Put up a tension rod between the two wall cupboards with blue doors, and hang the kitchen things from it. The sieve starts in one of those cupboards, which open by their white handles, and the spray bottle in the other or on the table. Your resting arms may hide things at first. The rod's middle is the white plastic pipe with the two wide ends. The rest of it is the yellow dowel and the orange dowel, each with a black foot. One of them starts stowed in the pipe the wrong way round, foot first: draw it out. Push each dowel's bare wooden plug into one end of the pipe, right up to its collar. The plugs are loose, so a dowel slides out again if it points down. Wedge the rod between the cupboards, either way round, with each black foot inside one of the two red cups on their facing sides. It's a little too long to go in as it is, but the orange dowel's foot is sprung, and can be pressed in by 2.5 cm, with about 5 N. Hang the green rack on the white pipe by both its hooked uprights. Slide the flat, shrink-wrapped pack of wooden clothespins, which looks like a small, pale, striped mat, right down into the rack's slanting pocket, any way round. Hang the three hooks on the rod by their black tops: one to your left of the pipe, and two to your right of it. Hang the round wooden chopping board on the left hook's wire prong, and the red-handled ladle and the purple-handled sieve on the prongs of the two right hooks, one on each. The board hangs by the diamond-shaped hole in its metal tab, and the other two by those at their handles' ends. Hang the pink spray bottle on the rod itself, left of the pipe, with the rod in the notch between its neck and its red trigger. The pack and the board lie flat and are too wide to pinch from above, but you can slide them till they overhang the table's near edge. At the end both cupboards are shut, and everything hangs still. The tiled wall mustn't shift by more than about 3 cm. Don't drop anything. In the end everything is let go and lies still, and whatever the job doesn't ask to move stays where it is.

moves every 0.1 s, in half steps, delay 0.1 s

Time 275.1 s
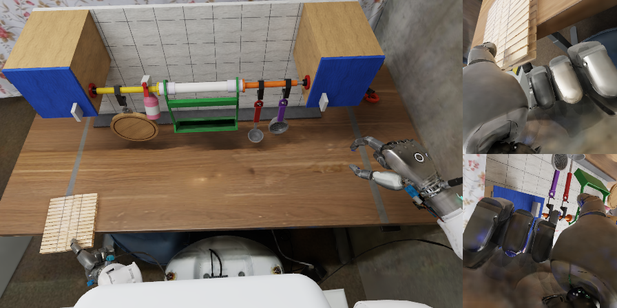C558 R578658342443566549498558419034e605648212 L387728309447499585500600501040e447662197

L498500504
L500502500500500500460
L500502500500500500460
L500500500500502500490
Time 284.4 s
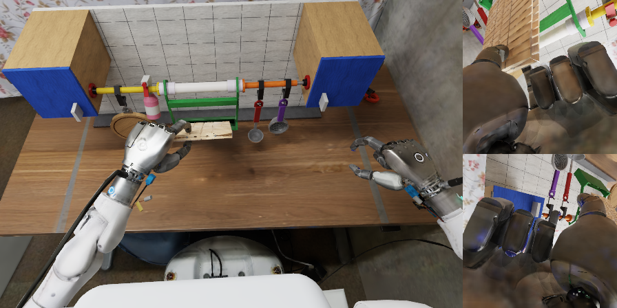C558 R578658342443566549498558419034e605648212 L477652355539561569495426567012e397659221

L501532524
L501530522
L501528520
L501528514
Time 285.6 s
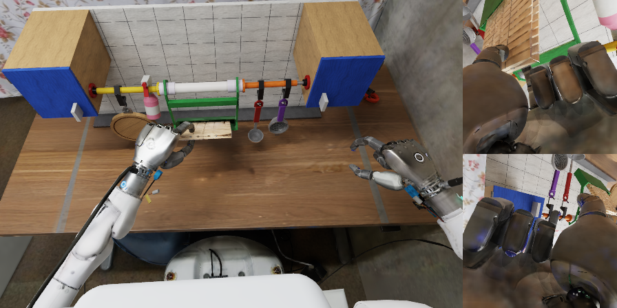C558 R578658342443566549498558419034e605648212 L477666365539560570495426567012e400663230

L502508508
L499510512
L499510512
L501508510
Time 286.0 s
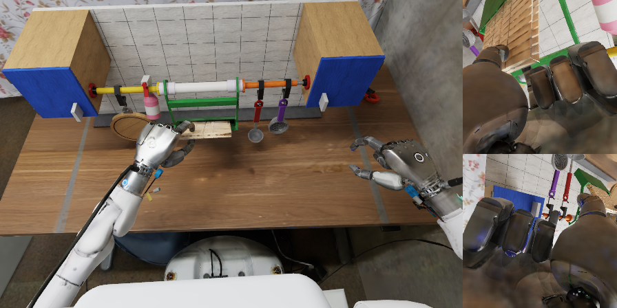C558 R578658342443566549498558419034e605648212 L476668367539560570495426567012e401664231

L502506504
hold
hold
hold
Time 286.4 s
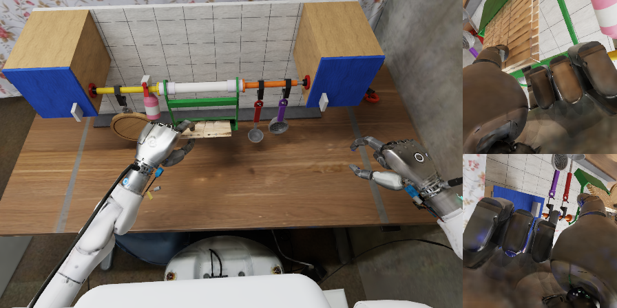C558 R578658342443566549498558419034e605648212 L477669368539560570495426567012e401664233

L502506506
L501512512
L499516516
L499516518
L499516518
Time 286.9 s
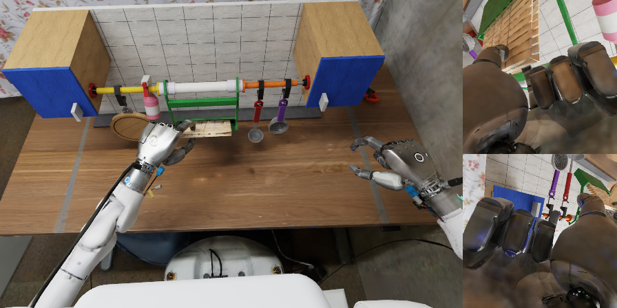C558 R578658342443566549498558419034e605648212 L477671370539560570495426567012e402665234

L499512514
L499510510
L499510510
L501510512
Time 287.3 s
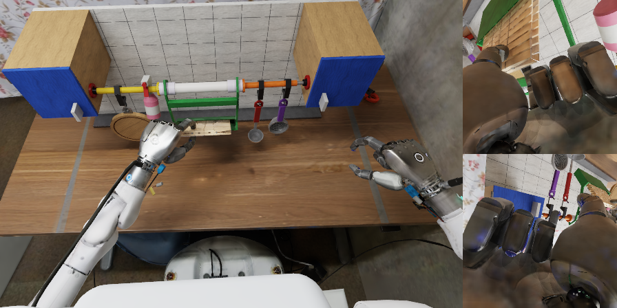C558 R578658342443566549498558419034e605648212 L476674373539560570495426567012e403666237

L501510512
L500510506
L500510500
L500510498
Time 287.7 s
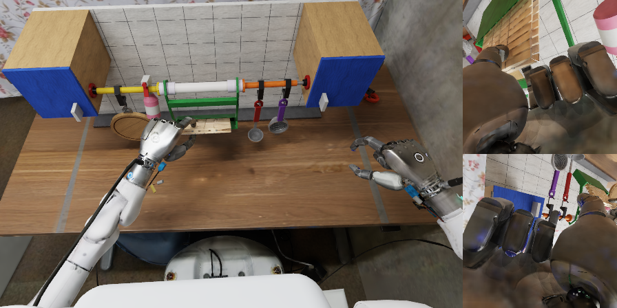C558 R578658342443566549498558419034e605648212 L476674375539559570495425566012e403666239

L500510500498500500527
L500510500498500500527
L500508498498500502519
hold
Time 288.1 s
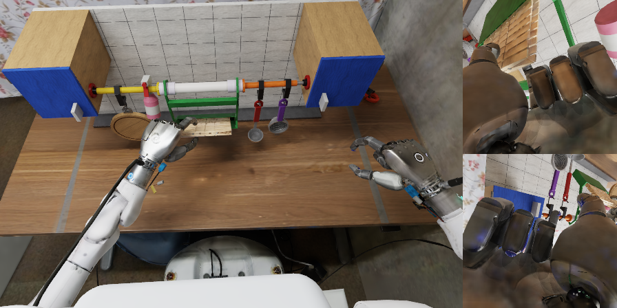C558 R578658342443566549498558419034e605648212 L476675375539560570495426567033e403666239

hold
hold
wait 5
L501488488
L503476474
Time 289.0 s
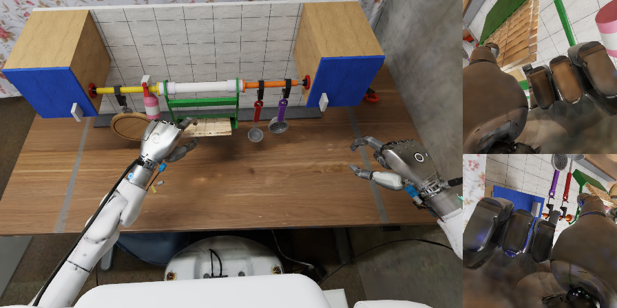C558 R578658342443566549498558419034e605648212 L476674374539560570496426567034e402665237

L504458454
L505446442
L477444449494502498500
L448446463488502495500
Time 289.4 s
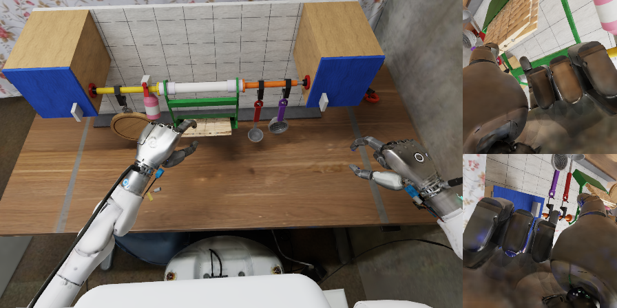C558 R578658342443566549498558419034e605648212 L476667365539561569496427568034e400663231

L427462482488500497500
L426476492488500497500
L426486498488498497500
L426490492490498497500
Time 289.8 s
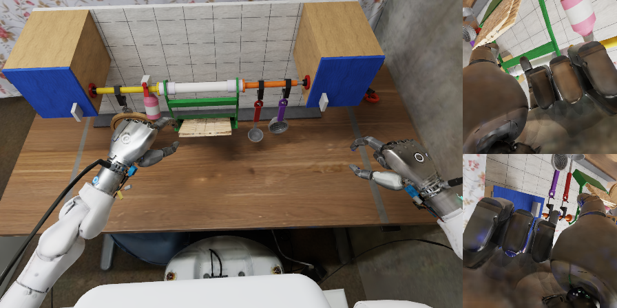C558 R578658342443566549498558419034e605648212 L464660361542566562494434575034e392655225

L425496486490500497500
L425500486490500497500
L423498482492498498500
L423498476494498496500
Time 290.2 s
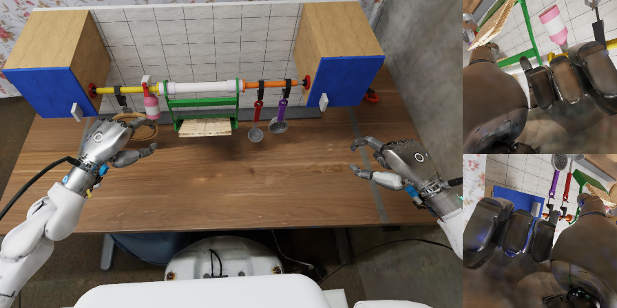C558 R578658342443566549498558419034e605648212 L449658358545569557492440579034e387647219

L427498476494498496500
L427498474496498496500
L430496468496498496500
L430498468496496496500
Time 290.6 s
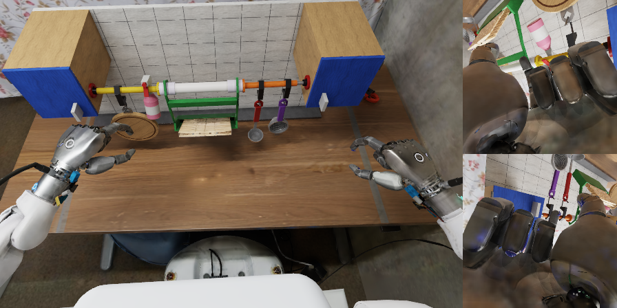C558 R578658342443566549498558419034e605648212 L435657352548569555490443581034e385642213

L432498464
L432498460500498498500
L434498461500496496500
L436502459
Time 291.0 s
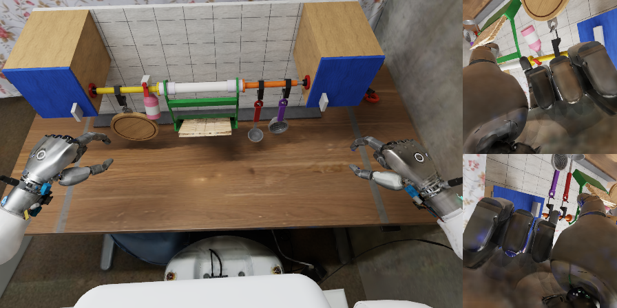C558 R578658342443566549498558419034e605648212 L423657344549568555487443581034e386638207

L440504455502498498500
L444504457
L461506474500496498500
L469504478
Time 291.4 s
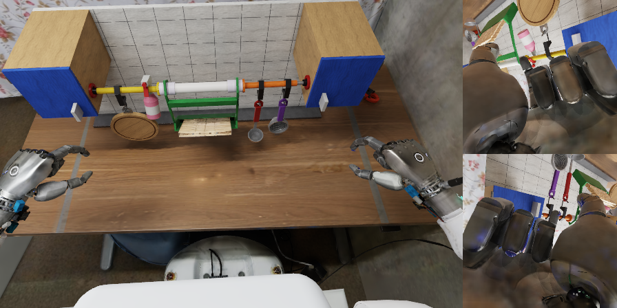C558 R578658342443566549498558419034e605648212 L414657336549567556486443581034e387636202

L473504475
L471506476502498498500
L475506481
L481504485
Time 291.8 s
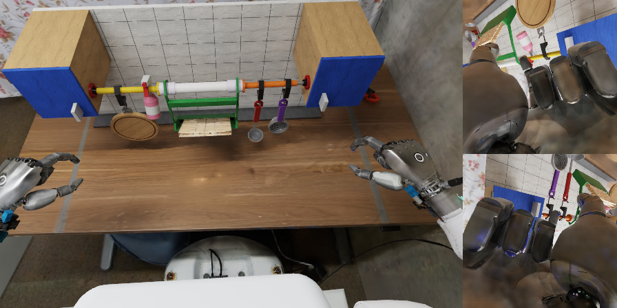C558 R578658342443566549498558419034e605648212 L410658332549566557485442580034e388635200

L483502487
L485502487
L485502489
L487502489
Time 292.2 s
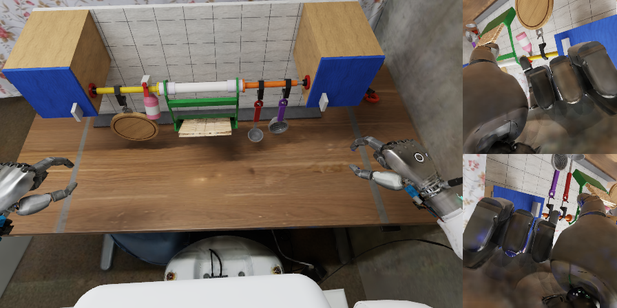C558 R578658342443566549498558419034e605648212 L407658329549566557485442580034e388635199

L489502489
L492502494
L494502498
L496502498
